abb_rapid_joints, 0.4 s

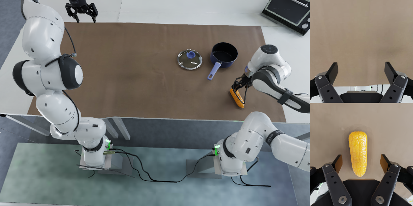R joints -122 69 116 -155 -58 96 18, 327 -462 76, -5 -1 -100, 33 -95 -1, 78. L joints -2 2 2 -86 -2 88 3, 562 437 343, -3 -3 -100, 0 -100 3, 88. Camera -245 23 1077, 42 3 -91, 5 -100 -1
T_ROB_R: MoveAbsJ [-122.2,69.4,116.0,-155.4,-57.5,96.3,17.8], vmax, fine, tool0;
T_ROB_R: g_MoveTo 78.2;
T_ROB_L: MoveAbsJ [-2.2,2.2,2.3,-86.5,-1.9,88.1,3.5], vmax, fine, tool0;
T_ROB_L: g_MoveTo 87.5;

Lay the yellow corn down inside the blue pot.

T_ROB_R: MoveAbsJ [-129.3,74.9,113.6,-163.1,-63.9,98.6,15.8], vmax, fine, tool0;
T_ROB_R: g_MoveTo 78.6;
T_ROB_L: g_MoveTo 87.6;
